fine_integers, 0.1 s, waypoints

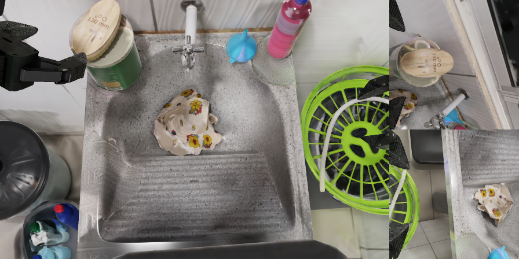R 377 -346 69, 4 47 -88, 100 -9 0, 84. L 479 228 247, 60 -35 -72, -50 -86 0, 95. Camera 153 11 822, 27 -1 -96, -2 -100 0
37672,-34572,6892,-20418,-18681,-5118,8354,47862,22762,24652,26564,-7184,10641,9460

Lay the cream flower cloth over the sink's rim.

37511,-34926,8644,-20316,-18770,-4960,9458,47881,22760,24640,26643,-7136,10611,9442
